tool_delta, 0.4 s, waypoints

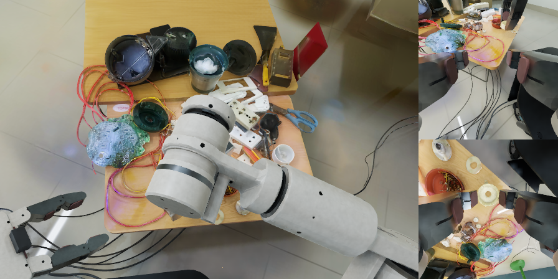R 39 760 187, 0 100 1, -75 0 -66, 56. L -193 749 135, 69 55 47, 56 0 -83, 102. Base. Camera 813, 11 90 43, 99 -12 0

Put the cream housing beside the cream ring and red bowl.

R511498524500500501499 L500500500 B500500500
